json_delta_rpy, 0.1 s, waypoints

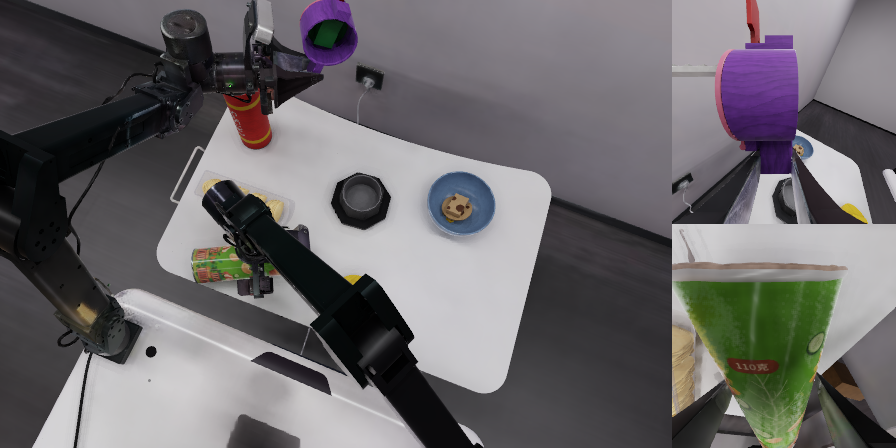R 213 148 37, -7 12 -99, -90 -44 1, 87. L 473 113 307, 45 -89 -9, -85 -46 26, 31. Camera 75 -68 912, 28 10 -95, 34 -94 0

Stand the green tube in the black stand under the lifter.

{"right": {"position": {"x": -0.3, "y": 2.0, "z": 0.2}, "rotation": {"roll": 0.2, "pitch": -0.3, "yaw": 0.0}, "grip": 0.32}, "left": {"position": {"x": -0.2, "y": 0.1, "z": 0.7}, "rotation": {"roll": 0.1, "pitch": 0.1, "yaw": 0.2}, "grip": 0.00}}
